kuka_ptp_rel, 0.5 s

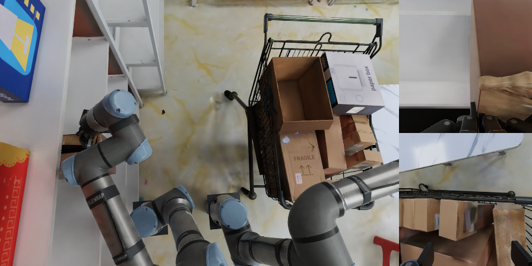R joints -167 -107 -70 -86 107 22, 88 -823 999, 30 -5 -95, -94 14 -31, 88. L joints -66 -63 -113 -76 127 118, 317 348 1053, -2 65 -76, -100 -2 0, 4. Camera 74 3 1863, 26 -7 -96, -9 -99 5

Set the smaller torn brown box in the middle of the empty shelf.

L: PTP_REL {A1 0.68, A2 -0.10, A3 -1.33, A4 1.90, A5 -0.22, A6 0.79}
L: GRIP(0.0)
